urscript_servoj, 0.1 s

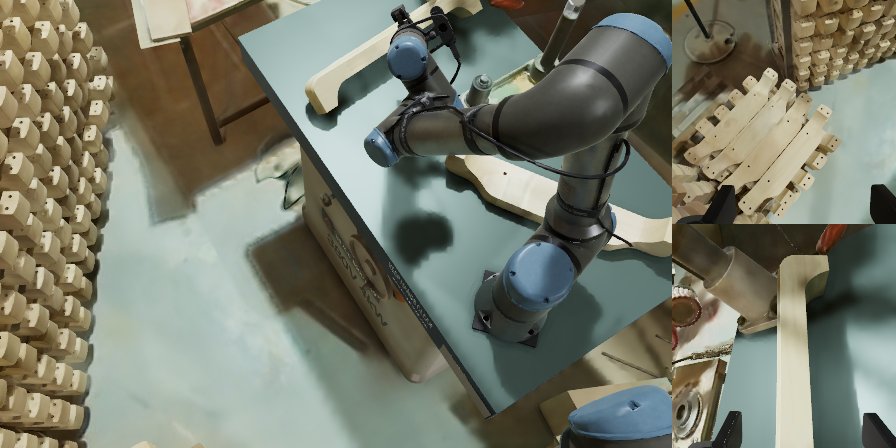R joints -115 -105 -124 -6 48 98, 372 -815 169, 7 -79 -61, -65 43 -63, 80. L joints -46 -53 -109 -84 72 41, 373 357 435, 51 3 -86, 0 -100 -3, 87. Camera 241 174 1240, 13 -40 -91, -95 -31 0
servoj([-2.0148, -1.8324, -2.1706, -0.1072, 0.8434, 1.7051]) # right
rq_move(23) # right
servoj([-0.7960, -0.9236, -1.9013, -1.4741, 1.2604, 0.7096]) # left
rq_move(1) # left

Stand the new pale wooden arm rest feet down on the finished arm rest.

servoj([-2.0340, -1.8551, -2.1650, -0.0596, 0.8936, 1.6721]) # right
rq_move(48) # right
